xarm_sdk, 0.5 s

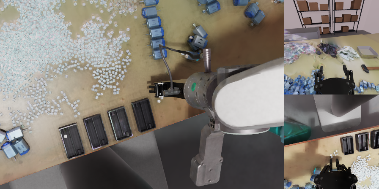R 231 -142 30, -1 0 -100, 21 98 0, 12. L 570 232 254, 96 -13 -26, -14 -99 -1, 70. Camera 346 94 694, -16 -26 -95, -27 -91 30
right.set_servo_cartesian([231.1, -141.9, 29.5, 179.9, -0.5, 168.2])
right.set_gripper_position(149)
left.set_servo_cartesian([569.5, 231.6, 253.6, -177.4, -75.0, -10.4])
left.set_gripper_position(850)

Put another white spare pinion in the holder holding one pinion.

right.set_servo_cartesian([230.3, -148.1, 28.8, 180.1, -0.3, 169.1])
right.set_gripper_position(142)
